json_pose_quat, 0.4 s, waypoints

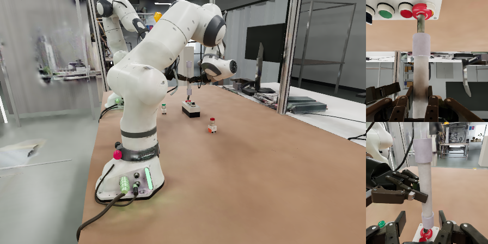R 425 172 220, -28 90 -32, 95 30 0, 61. L 405 239 222, 96 2 -29, -2 100 0, 27. Camera -50 -1213 454, 26 91 -33, 96 -28 -1
{"right": {"position": [0.425, 0.172, 0.220], "rotation": [0.470, -0.482, -0.654, -0.343], "gripper": 0.061}, "left": {"position": [0.405, 0.239, 0.222], "rotation": [0.598, -0.010, 0.802, 0.005], "gripper": 0.027}}

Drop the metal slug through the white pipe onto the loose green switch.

{"right": {"position": [0.425, 0.178, 0.152], "rotation": [0.451, -0.493, -0.663, -0.337], "gripper": 0.060}, "left": {"position": [0.401, 0.240, 0.233], "rotation": [0.590, -0.010, 0.807, 0.007], "gripper": 0.000}}
